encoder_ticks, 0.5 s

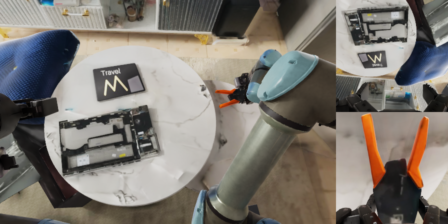R joints 56 -47 107 -150 -91 57, 557 -442 56, 0 -1 -100, 100 0 0, 68. L joints 72 -127 111 -103 -81 -14, 373 288 610, 50 0 -87, 1 100 1, 88. Camera 146 67 1070, 35 -13 -93, -17 -98 7
2684,1508,3267,341,1016,2692,68,2863,598,3314,875,1122,1889,88

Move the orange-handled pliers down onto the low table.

2684,1572,3258,286,1016,2693,33,2863,598,3314,875,1122,1889,88
